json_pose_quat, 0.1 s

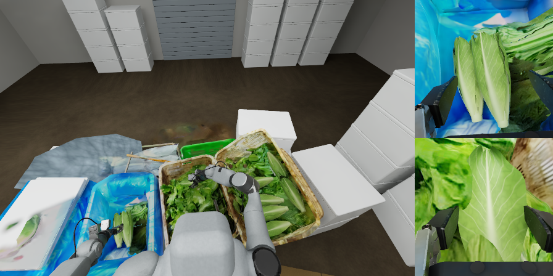R 625 123 340, 21 58 -79, 97 -2 24, 72. L 276 548 476, 57 10 -82, 18 -98 0, 79. Camera -78 -18 1616, 68 -1 -73, -4 -100 -2
{"right": {"position": [0.625, 0.123, 0.340], "rotation": [0.130, -0.649, -0.688, -0.297], "gripper": 0.072}, "left": {"position": [0.276, 0.548, 0.476], "rotation": [0.025, -0.949, -0.086, -0.302], "gripper": 0.079}}

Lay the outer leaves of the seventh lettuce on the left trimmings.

{"right": {"position": [0.626, 0.122, 0.337], "rotation": [0.128, -0.647, -0.692, -0.294], "gripper": 0.087}, "left": {"position": [0.276, 0.547, 0.476]}}
